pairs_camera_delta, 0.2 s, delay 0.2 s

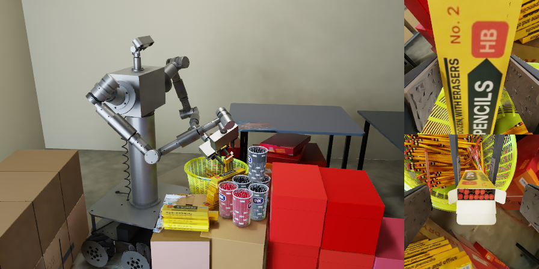R 125 84 1856, 12 62 77, 79 -53 31, 77. L 137 146 1934, 59 64 -49, -81 51 -30, 49. Camera 1414, 0 -94 -34

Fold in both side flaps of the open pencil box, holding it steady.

R: position x=+5 y=+12 z=+13 rotation rx=+0.0 ry=+0.1 rz=+0.1 grip=+1 | L: position x=+0 y=+2 z=+1 rotation rx=+0.0 ry=-0.2 rz=+0.0 grip=-42
